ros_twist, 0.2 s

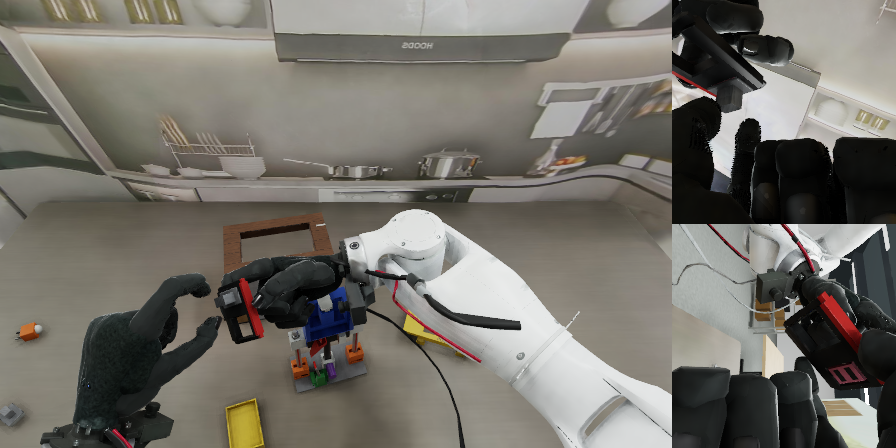R 350 101 303, -75 49 45, -14 -78 61, 39, tips -27 -123 181, -23 -177 181, -15 -132 119, 0 -126 108, 13 -127 98. L 330 134 339, 48 -88 1, 73 41 54, 22, tips -9 141 186, -9 171 182, -9 142 118, 2 139 106, 16 129 87. Camera 96 -6 694, 72 1 -69, 3 -100 1

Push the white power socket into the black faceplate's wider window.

right_twist: {linear: {x: 0.002, y: 0.001, z: 0.000}, angular: {x: 0.00, y: 0.00, z: 0.00}}
right_gripper: {position: 0.033}
right_thumb: {thumb_x: 0.000, thumb_y: 0.000, thumb_z: 0.000}
right_index: {index_x: 0.000, index_y: 0.000, index_z: 0.000}
right_middle: {middle_x: 0.000, middle_y: 0.000, middle_z: 0.000}
right_ring: {ring_x: 0.000, ring_y: 0.000, ring_z: 0.000}
right_little: {little_x: 0.000, little_y: 0.000, little_z: 0.000}
left_twist: {linear: {x: -0.020, y: 0.121, z: -0.059}, angular: {x: 0.04, y: 0.26, z: 0.16}}
left_gripper: {position: 0.025}
left_thumb: {thumb_x: 0.000, thumb_y: 0.000, thumb_z: 0.000}
left_index: {index_x: 0.000, index_y: 0.000, index_z: 0.000}
left_middle: {middle_x: 0.000, middle_y: 0.000, middle_z: 0.000}
left_ring: {ring_x: 0.000, ring_y: 0.000, ring_z: 0.000}
left_little: {little_x: 0.000, little_y: 0.000, little_z: 0.000}
